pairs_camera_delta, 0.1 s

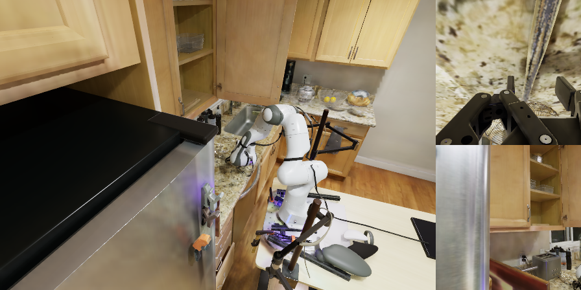R 85 122 1675, -38 42 82, -76 36 -54, 47. Camera 1083, 0 -82 -57

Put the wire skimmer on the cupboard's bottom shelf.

position x=-2 y=+3 z=+10 rotation rx=+0.9 ry=+0.1 rz=-0.3 grip=-1
